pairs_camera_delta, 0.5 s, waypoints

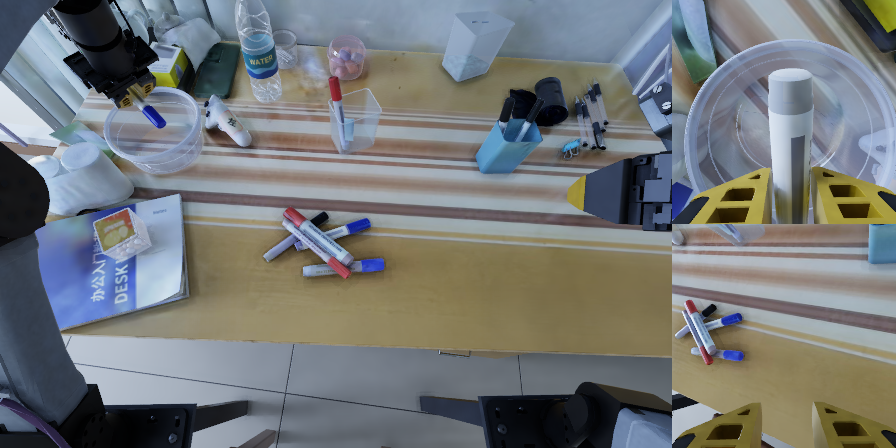R 274 -32 370, -45 -7 89, 89 2 45, 22. L -331 -211 553, -22 23 95, 69 -65 32, 16. Camera 545, 1 -43 -90

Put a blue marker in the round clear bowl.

R: position x=+0 y=+0 z=+0 rotation rx=-0.1 ry=-0.2 rz=+0.1 grip=-1 | L: position x=+0 y=+17 z=+67 rotation rx=+0.8 ry=+0.4 rz=-0.2 grip=-16
